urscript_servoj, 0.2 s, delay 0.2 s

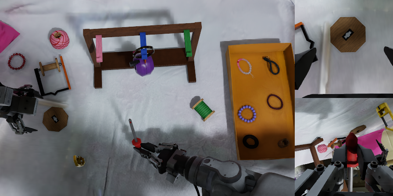R joints -22 49 -66 93 -117 -6 -1, 375 80 90, 35 82 -44, -80 51 32, 16. L joints 29 -31 17 -71 -1 -11 67, 455 380 86, 8 -41 -91, -99 5 -11, 97. Camera 146 40 1229, 32 2 -95, 7 -100 0
servoj([-0.3837, 0.8475, -1.1524, 1.6249, -2.0363, -0.1127, -0.0095]) # right
rq_move(214) # right
servoj([0.5052, -0.5332, 0.2998, -1.2381, -0.0203, -0.1951, 1.1710]) # left
rq_move(2) # left

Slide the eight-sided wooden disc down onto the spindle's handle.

servoj([-0.3052, 0.8930, -1.1878, 1.4558, -2.2065, -0.2391, 0.2265]) # right
rq_move(255) # right
servoj([0.5046, -0.5332, 0.2998, -1.2371, -0.0216, -0.1951, 1.1698]) # left
rq_move(1) # left
